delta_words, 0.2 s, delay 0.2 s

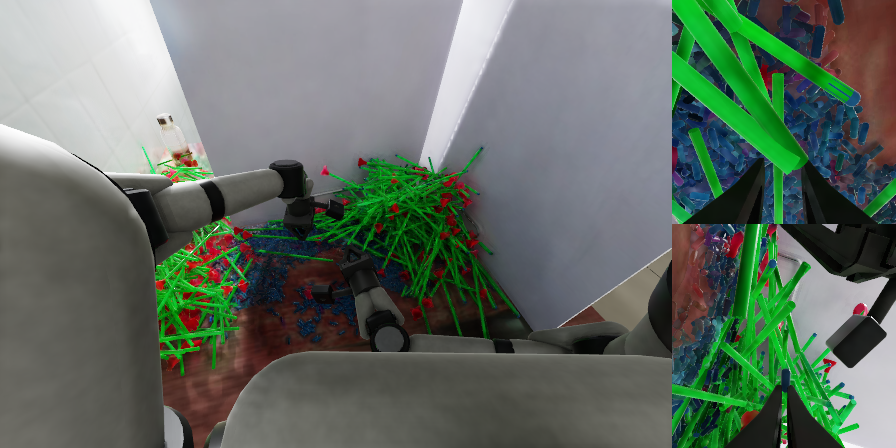R 35 498 402, -25 13 96, -29 -96 6, 3. L -87 541 490, 1 100 -2, -4 -2 -100, 21. Base. Camera 594, 0 72 70, 100 0 0

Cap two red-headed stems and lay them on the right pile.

R right 0 tipaway 0 close 3 L right 2 down 7 tipaway 0 open 1
